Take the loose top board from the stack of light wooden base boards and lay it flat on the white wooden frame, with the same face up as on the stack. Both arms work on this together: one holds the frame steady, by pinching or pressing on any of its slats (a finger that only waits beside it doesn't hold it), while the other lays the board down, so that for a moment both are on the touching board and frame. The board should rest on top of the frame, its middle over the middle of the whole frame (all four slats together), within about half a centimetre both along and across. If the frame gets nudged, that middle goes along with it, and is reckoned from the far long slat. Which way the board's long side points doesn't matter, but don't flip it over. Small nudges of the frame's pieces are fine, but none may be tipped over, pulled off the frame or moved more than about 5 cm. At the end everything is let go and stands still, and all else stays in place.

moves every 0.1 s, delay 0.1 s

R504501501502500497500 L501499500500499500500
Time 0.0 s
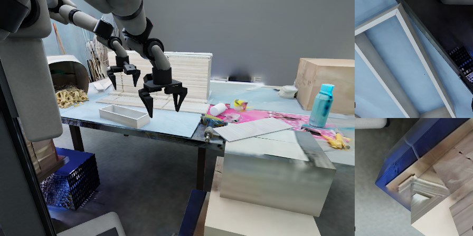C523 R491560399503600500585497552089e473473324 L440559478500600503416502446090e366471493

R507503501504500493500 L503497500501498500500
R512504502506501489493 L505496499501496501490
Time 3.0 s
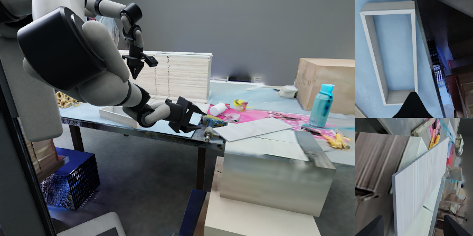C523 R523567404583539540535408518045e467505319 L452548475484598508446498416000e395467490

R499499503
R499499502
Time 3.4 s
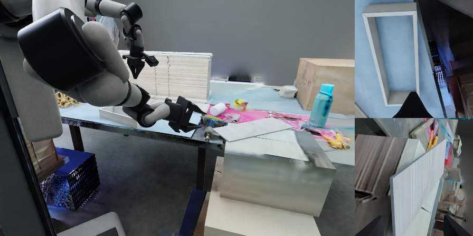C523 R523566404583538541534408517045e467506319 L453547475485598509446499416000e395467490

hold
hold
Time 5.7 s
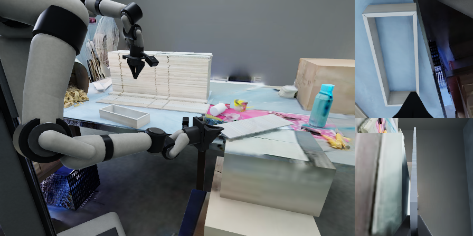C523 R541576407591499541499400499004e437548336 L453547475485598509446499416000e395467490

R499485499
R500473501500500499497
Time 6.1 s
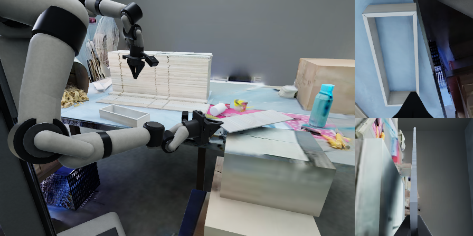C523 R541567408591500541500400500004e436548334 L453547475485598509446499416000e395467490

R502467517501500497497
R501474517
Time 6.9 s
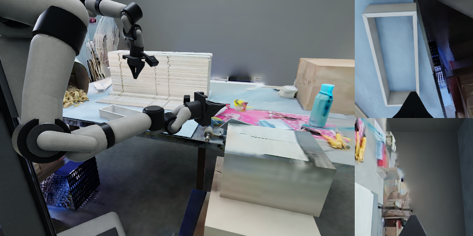C523 R542556414591497541497400500000e437548336 L453547475485598509446499416000e395467490

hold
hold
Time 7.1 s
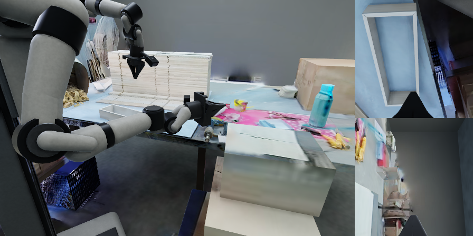C523 R542556414591497541497400500000e437548336 L453547475485598509446499416000e395467490

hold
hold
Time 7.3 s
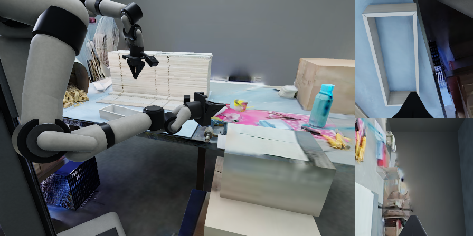C523 R542556414591497541497400500000e437548336 L453547475485598509446499416000e395467490

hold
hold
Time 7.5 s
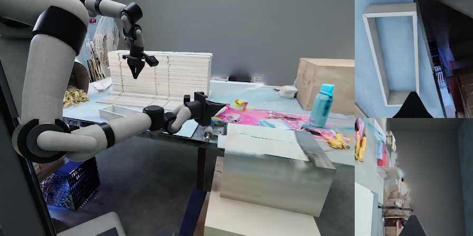C523 R542556414591497541497400500000e437548336 L453547475485598509446499416000e395467490

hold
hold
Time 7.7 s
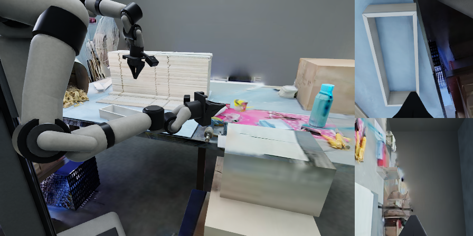C523 R542556414591497541497400500000e437548336 L453547475485598509446499416000e395467490

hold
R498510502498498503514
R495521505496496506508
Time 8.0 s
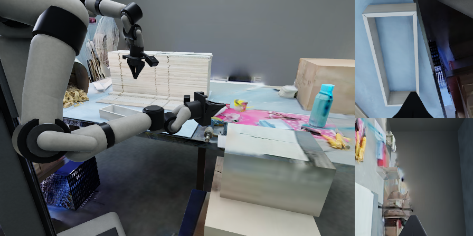C523 R542556414591498541498400500002e437548336 L453547475485598509446499416000e395467490

R492531507494494509514
R491539507493493511508
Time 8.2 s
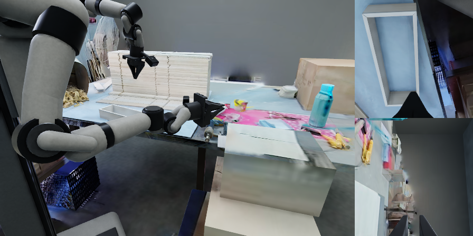C523 R541559416590502544502400502010e437548335 L453547475485598509446499416000e395467490

R492536505494494510506
R492536505494493510513
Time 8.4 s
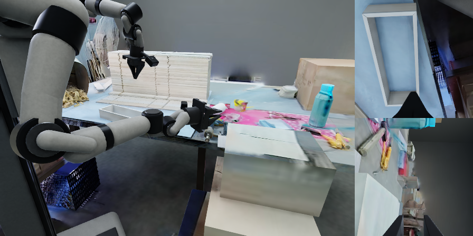C523 R539566417588511547509401507015e437547334 L453547475485598509446499416000e395467490

R491537506493493511513
R492536505493494510507
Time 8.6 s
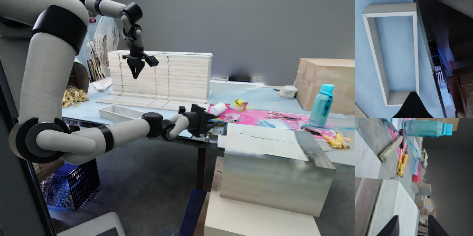C523 R537576418583522551518403513027e438547334 L453547475485598509446499416000e395467490

R494529506495494509512
R495526504495494508511
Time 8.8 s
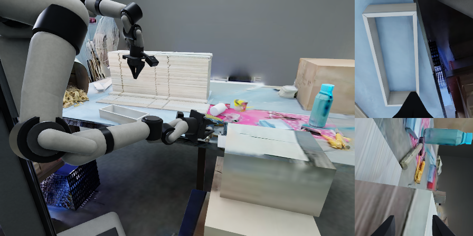C523 R535582420580529553524404517033e439546333 L453547475485598509446499416000e395467490

R496522503496495506506
R496519502497496505500
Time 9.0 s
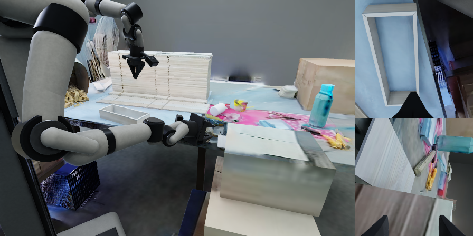C523 R534586421576534555527406521038e440546333 L453547475485598509446499416000e395467490

R497516502497497505500e509495498
R499509501498498503500e508495498
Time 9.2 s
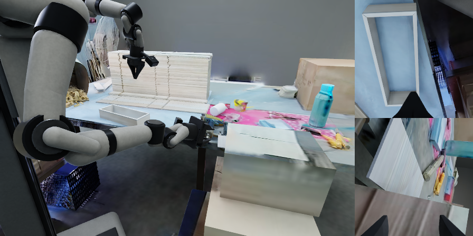C523 R533589422574538556530407523038e441545333 L453547475485598509446499416000e395467490

R501506499498499501506
R501508497498499502506
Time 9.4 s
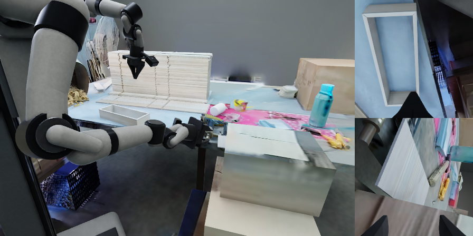C523 R533590422573538556530408524041e442545333 L453547475485598509446499416000e395467490

R499510498498499502500
R499509499498498502500
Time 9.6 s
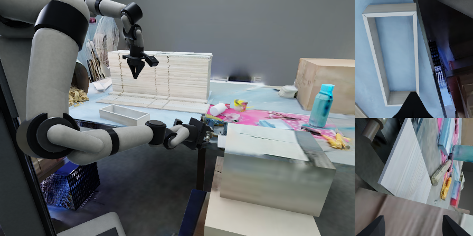C523 R533591422573540556531408525043e442545334 L453547475485598509446499416000e395467490

R499508500498498502500
R499507500498498502500
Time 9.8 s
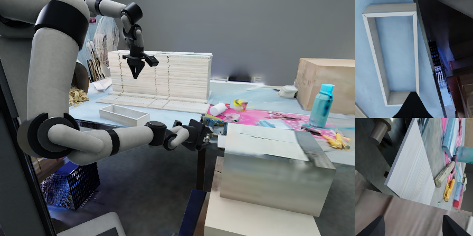C523 R533593422572541556532409526043e443545334 L453547475485598509446499416000e395467490

R498508500499498502500
R499507500
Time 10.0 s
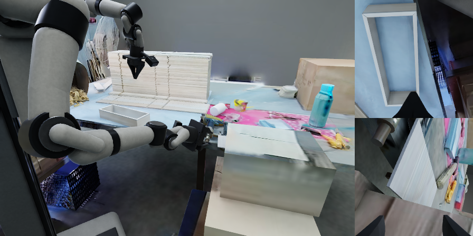C523 R532594423571542557533409527043e443545334 L453547475485598509446499416000e395467490

R500504499
hold
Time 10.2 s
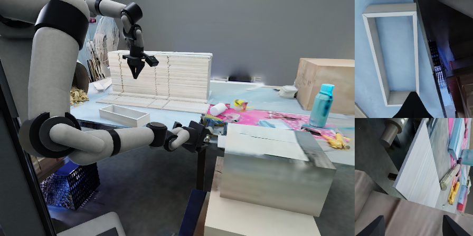C523 R532594422570543556533410527043e443545334 L453547475485598509446499416000e395467490

hold
hold
R504507503502501499500
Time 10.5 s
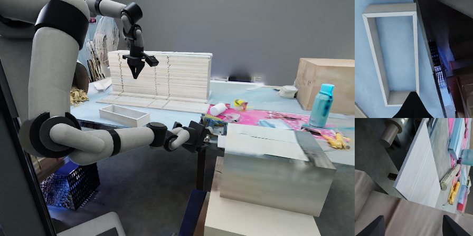C523 R532594422570543557533410527043e443545334 L453547475485598509446499416000e395467490

R508513505505503497500
R511518510508505494491
